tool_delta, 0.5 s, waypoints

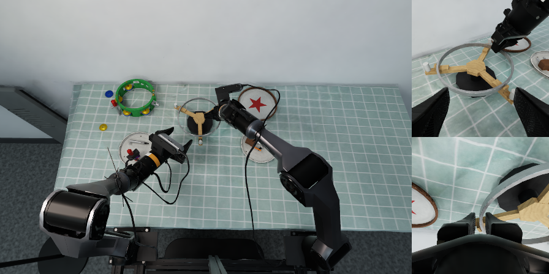R 57 775 431, -11 87 49, -98 0 -22, 14. L -89 734 311, 56 37 74, 80 0 -60, 75. Camera 851, 0 92 39, 100 0 0

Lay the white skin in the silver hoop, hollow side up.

R486495479499499501501 L500500500500500500499
